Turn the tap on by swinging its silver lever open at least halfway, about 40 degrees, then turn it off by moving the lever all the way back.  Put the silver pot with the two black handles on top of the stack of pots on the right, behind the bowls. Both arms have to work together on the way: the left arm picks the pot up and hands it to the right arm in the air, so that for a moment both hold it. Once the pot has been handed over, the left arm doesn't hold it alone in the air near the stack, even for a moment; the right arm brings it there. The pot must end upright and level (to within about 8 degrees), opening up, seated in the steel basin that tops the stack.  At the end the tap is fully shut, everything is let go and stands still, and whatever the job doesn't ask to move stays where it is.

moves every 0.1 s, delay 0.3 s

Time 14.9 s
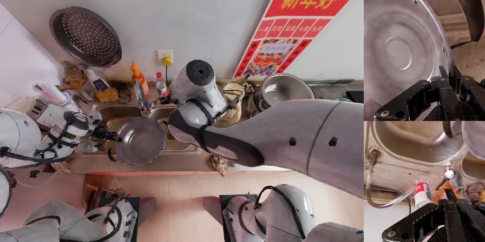C566 R492641338472590534409487460000e578541232 L419691305544590497411544506012e424543237

R512486488499503503500 L502482496
R504497495 L501495497
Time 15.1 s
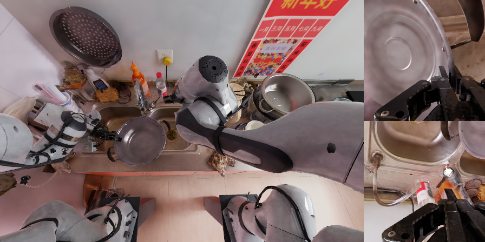C566 R496636335469589533408481464000e586541228 L420688305544590497410544506012e421542232

R500500498 L502499500
hold
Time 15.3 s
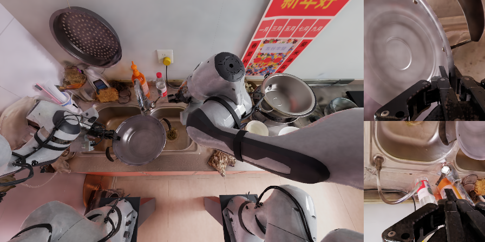C566 R499631332466588533408477467000e593541225 L420683304545589498411545505012e416541224

hold
hold
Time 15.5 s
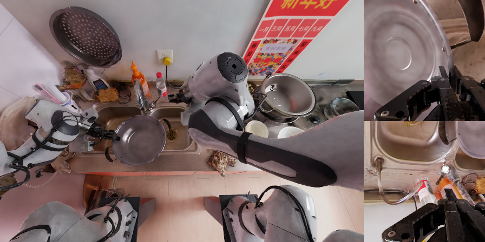C566 R500630332466588533408476468000e594541224 L421682304544590497411544506012e416541223

hold
hold
